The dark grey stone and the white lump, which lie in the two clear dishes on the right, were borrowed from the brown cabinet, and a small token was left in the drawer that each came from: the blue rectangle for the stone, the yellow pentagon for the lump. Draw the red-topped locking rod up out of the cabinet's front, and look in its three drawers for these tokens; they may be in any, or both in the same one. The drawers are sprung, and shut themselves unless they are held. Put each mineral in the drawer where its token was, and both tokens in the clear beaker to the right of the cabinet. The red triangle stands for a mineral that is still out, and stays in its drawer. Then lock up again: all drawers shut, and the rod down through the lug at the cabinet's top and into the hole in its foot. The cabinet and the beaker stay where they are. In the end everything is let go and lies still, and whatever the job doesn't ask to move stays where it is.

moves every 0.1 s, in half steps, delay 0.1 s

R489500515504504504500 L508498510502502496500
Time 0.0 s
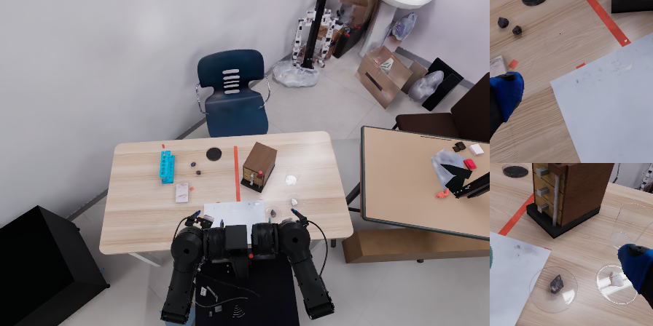C563 R535790341470526592594490534095e552741252 L462796342522543588593517468094e442751249

R480498533508508506500 L515498519504504492500
R470498551512512509460 L525494529509506488460
R465500558513516513460 L530494536511506485460
R463498558513516513460 L532492538513506485460
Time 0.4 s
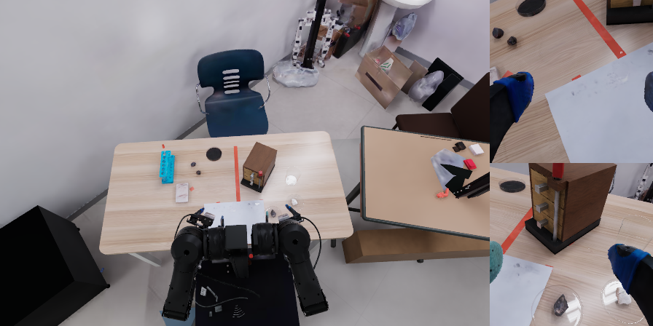C563 R530789348473518595596492528070e548748255 L465796346527538589593514466070e442755252

R463500558513516513473 L534492540513506485470
R463500558513516513485 L536492542513508483483
R465502554513514511500 L532494540511508483494
R478502535508508506500e498530532 L521496525507504488500
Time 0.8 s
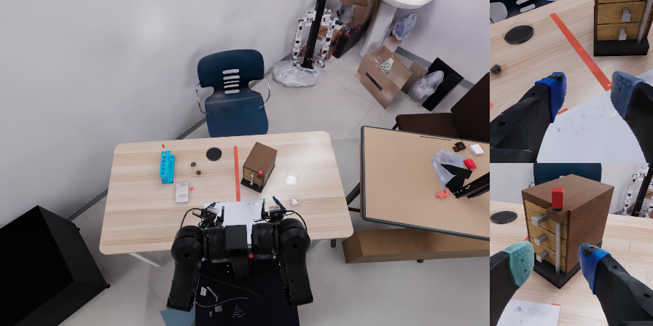C563 R522788360482507598598498518033e540759261 L472794354535526590592507462032e443762258

R485502523504506506500e513520525 L519496523506504490500
R487502519504504504500 L523496525507504488500
R487502517504504504500 L521494525506504490500
R491502514504504502500 L517496519506504490500
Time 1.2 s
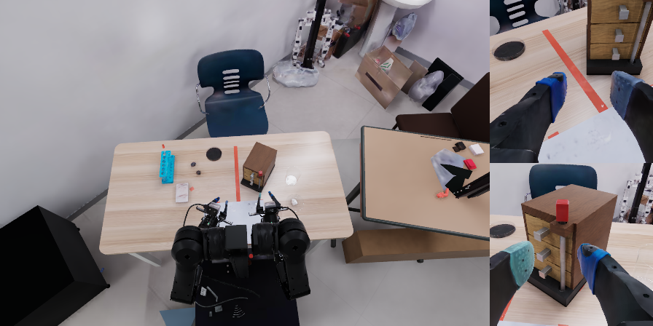C563 R519788365486502599599500514033e540764266 L475793360539519590592503460031e444766263

R493502512504504502500e511510517 L513498515504502492500
R496502508e517508515 L510500508
R496502502 L510498506502502494500
L510498508502502494500
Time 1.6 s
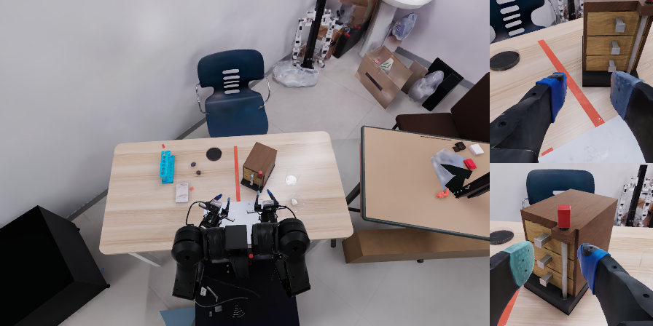C563 R517788367488500599599501512033e541766269 L478793363541514590591501459031e445768267

R502504500 L511498511502502494500
R502504500 L511496511504502494500e493506516
Re518502507 L508498506e489504511
Re518500507 L504502502
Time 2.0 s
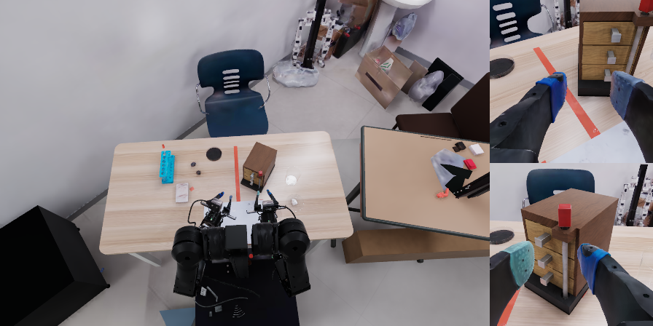C563 R517788367488500599599501512033e541766269 L480792365542510590591499458031e445770269

hold
hold
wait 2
R499504516
R499506530
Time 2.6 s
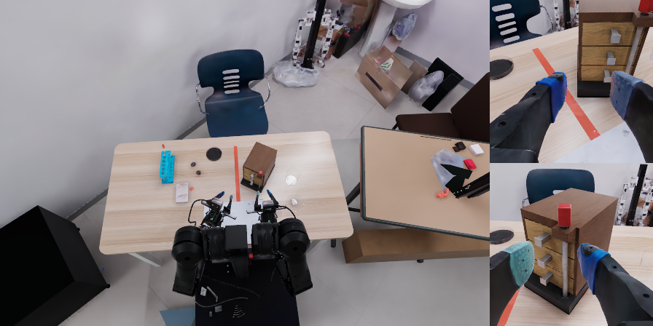C563 R517789368488500599599501512033e542767271 L480792365543510590590499457031e445770270

R495512552500502502500
R495518566
R495514554
R495508552
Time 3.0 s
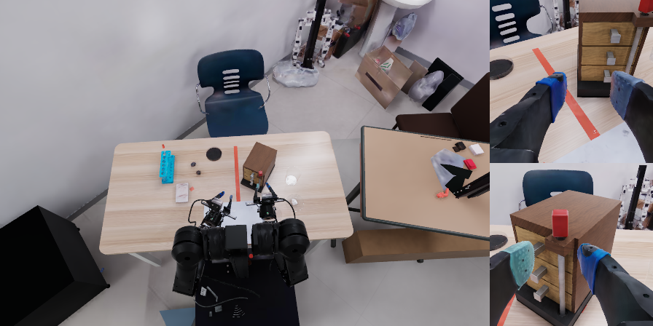C563 R517790378489499599599501511033e541771279 L480792365543510590590499457031e445770270

R493510560e501518558
R493504556e505514554
R494502542
R499504520498502498467
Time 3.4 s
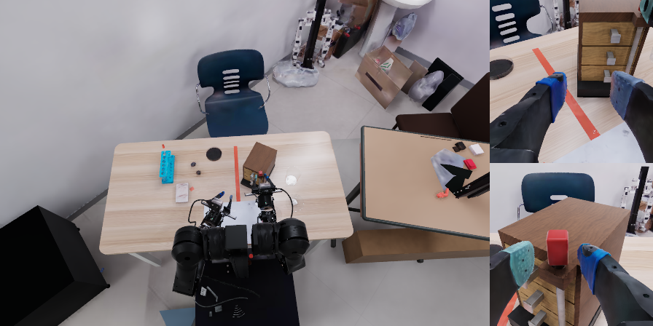C563 R516791388489498599599502511033e540774288 L480792365543510590590499457031e445770270

R500506504496502500467
R498502500498500500483
R502502500498500500485
R502504500498500500485
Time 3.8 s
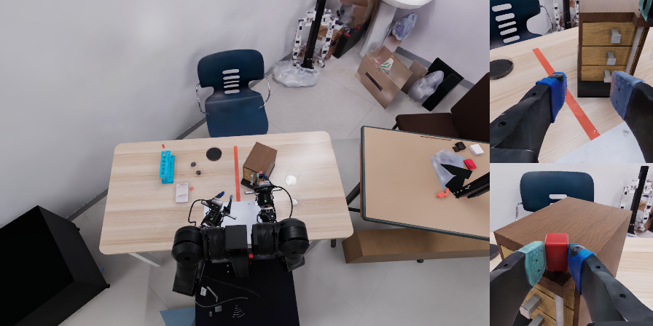C563 R515792390489499599599501511016e540775290 L480792365543510590590499457031e445770270

R500504500498500502485
R500484500
R500464500
R500436500
R500422500
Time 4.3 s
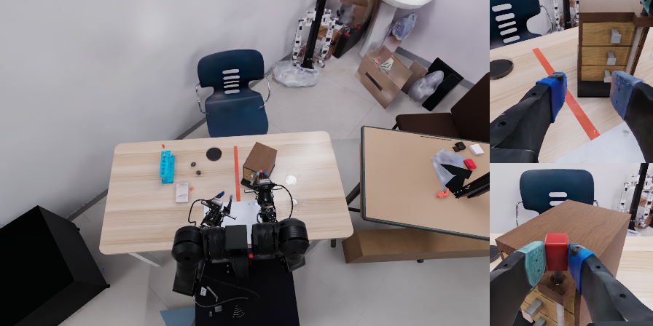C563 R516788390490502599599503510016e541774289 L480792365543510590590499457031e445770270

R500426500e524496501
R500426498e522496505
R498424498
R500418500
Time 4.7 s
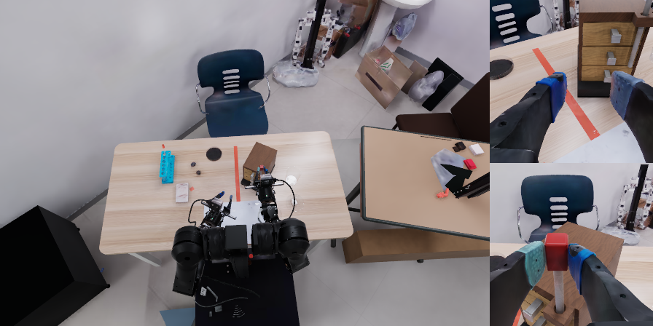C563 R516776390490503599599503510016e544774289 L480792365543510590590499457031e445770270

R498422500 L510504508
R500418500 L521510517498500500500
R500418500 L525510519496502500500
R500428500502498496490 L539514530494502502500e510516535
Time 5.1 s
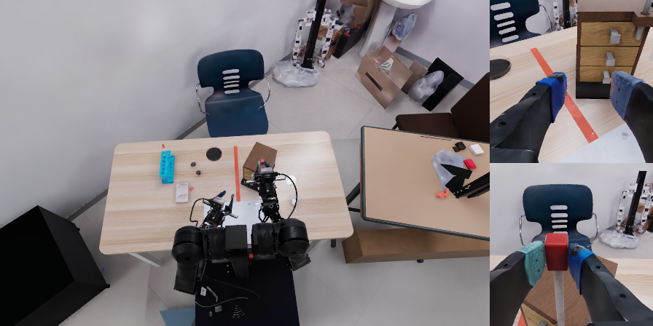C563 R516762390490503599599503510016e545774292 L482793367543511590590498457031e446771272

R500440498500496492490 L550520540494500504500e516520549
R500442498500494492490 L560520543496502502500
R502466498497490488490 L558522545494502502500
R502488496493488486490 L556524547494500504500
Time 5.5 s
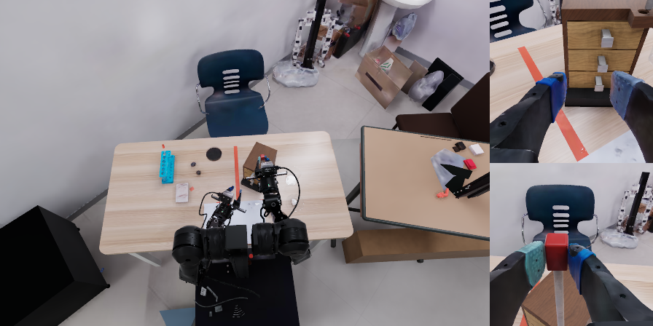C563 R515752389486507599599499514016e547774297 L492797374543515589590498457031e450775280

R504504496489488483490 L558520547494500504500
R504496498496492490490 L541514530e502506548
R508502496493490488490 L534512536e497504556
R506516490485484481490 L538520546498502504500
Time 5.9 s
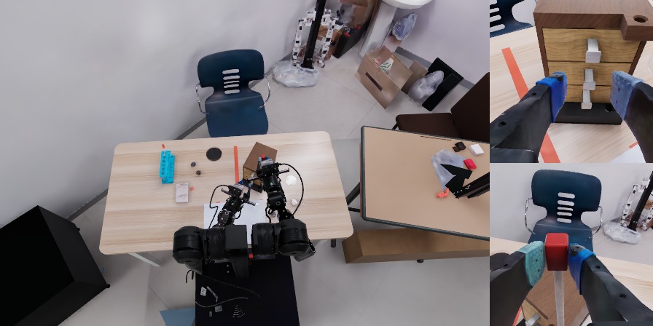C563 R516754388480517596597492522016e551773299 L501801382542519589590497458031e455777291

R508508494493490484490 L530512538
R512514491491488484490 L525504531
R513530485483482479490 L518508533e500496550
R525544479481482477490 L513508521498500502469e488496539
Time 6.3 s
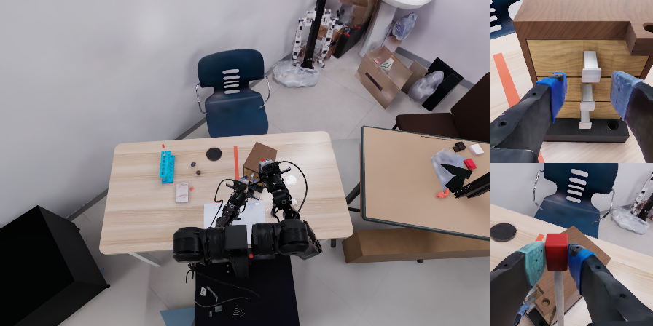C563 R517758386473530591593483533016e557770300 L506804390542520589591497458031e457777299

R527554473481480477490 L510496508502504504469
R523538483489490485490 L500500502500502502484
R523538485491492488490 L500502500500500500489
R523550477489488487490 L500502500500500500489
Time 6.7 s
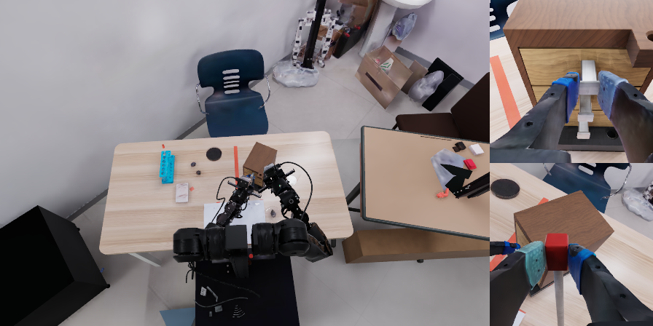C563 R521767382468544584586477546016e565765296 L508803392542520588590498457013e456776304

R529560473485488485490 L500502500498500500489e483498513
R529560473485488485490 Le481498515
R529560473485488483490
R529562473485488485490
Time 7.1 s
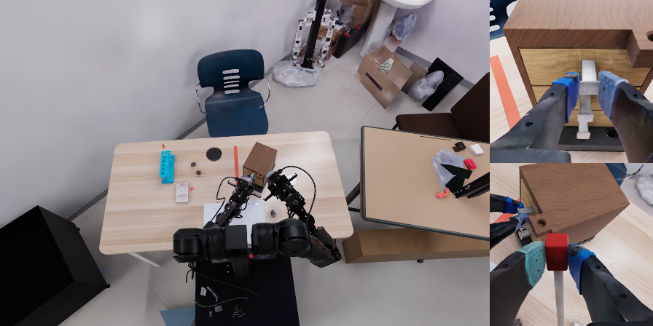C563 R526779376466556575579474555016e570761291 L508803392542520588590498457013e454776305

R529562473485486485490 L496502492
R531564471485486485490 L491502484
R531562471485486485490 L487498479e468500492
R531562471483486485490 L482498465e461500482
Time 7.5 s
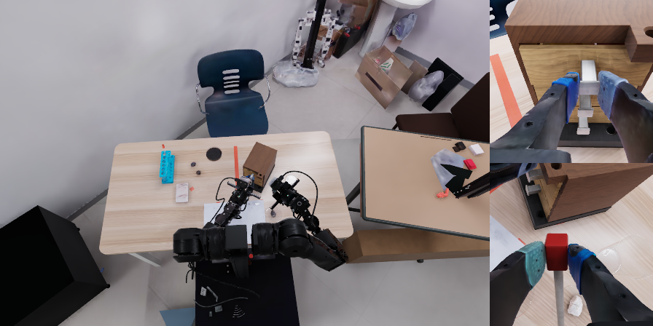C563 R532792370465568565570474566016e574756289 L507803390543520588590498457013e452776304

R531562471483486483490e508490498 L476498455
R525556471485488485490e506492500 L478498455
R523554471485486485490 L473500447
R526554467481482483490 L469500436
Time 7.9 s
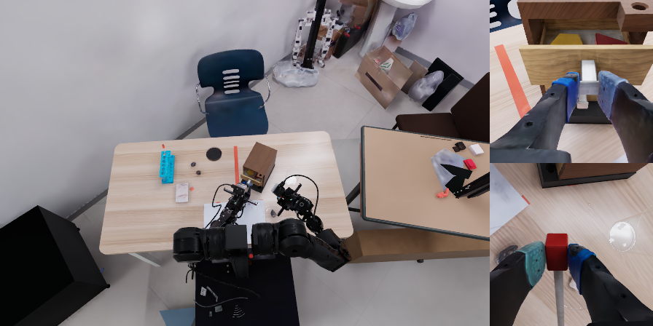C563 R537803365468579553561474575016e576754288 L503803382543521588590498457013e446776298

R523542475485486487490 L474500449
R523538479485486485490 L474500449
R525546473481482481490e517482529 L469500438
R519532481487486485490e519480527 L478500455
